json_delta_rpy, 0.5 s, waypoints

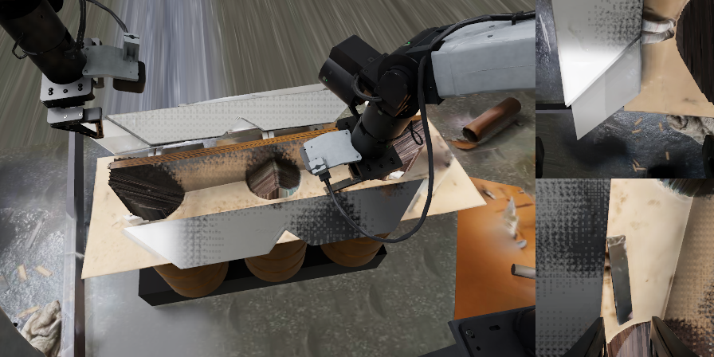R 293 -131 62, 18 4 -98, 97 15 18, 29. L 422 274 156, 18 0 -98, -98 -3 -18, 98. Camera -16 59 532, 55 -7 -83, -16 -99 -2

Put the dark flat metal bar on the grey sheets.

{"right": {"position": {"x": 5.3, "y": 10.9, "z": -47.4}, "rotation": {"roll": -1.8, "pitch": 4.4, "yaw": 1.2}}, "left": {"position": {"x": 0.1, "y": 0.0, "z": -0.7}, "rotation": {"roll": 0.0, "pitch": 0.1, "yaw": 0.1}}}
